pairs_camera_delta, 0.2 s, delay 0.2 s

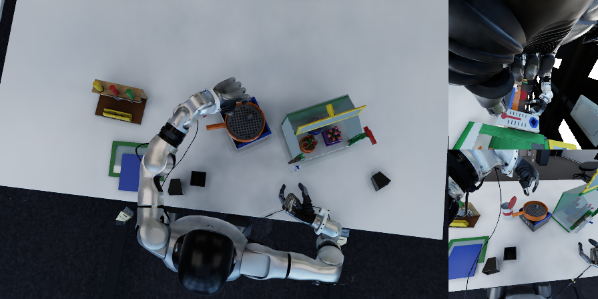R 198 107 1398, -10 -99 7, 99 -10 -1, 38, tips -13 -71 135, -14 -122 132, 0 -81 80, 14 -82 76, 29 -85 72. L 38 -120 1345, 18 35 92, 77 -63 9, 29, tips -7 72 134, -10 113 132, -1 80 80, 14 84 74, 31 84 74. Camera 1461, 0 -15 -99

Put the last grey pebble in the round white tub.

R: position x=+0 y=+0 z=+0 grip=+3 thumb thumb_x=+0 thumb_y=+0 thumb_z=+0 | L: position x=+35 y=+12 z=+25 rotation rx=+1.0 ry=-0.1 rz=+1.0 grip=+6 thumb thumb_x=+0 thumb_y=+0 thumb_z=+0 index index_x=+0 index_y=+0 index_z=+0 ring ring_x=+0 ring_y=+0 ring_z=+0
